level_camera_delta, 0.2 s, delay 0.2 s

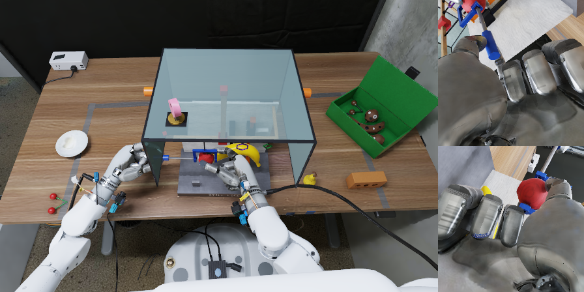R -33 695 367, -93 23 28, -36 -49 -80, 43, tips -65 -139 231, -64 -194 231, -28 -145 132, -7 -147 129, 13 -153 122. L -162 690 374, 100 9 3, -3 10 99, 10, tips -62 157 214, -64 177 216, -33 152 123, -12 153 120, 8 160 113. Camera 868, 0 86 51, 100 0 0

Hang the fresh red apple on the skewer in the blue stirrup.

R500500500500500500457t500500500i500500500r500500500 L508500500500499500490t500499500i500501500r500500500
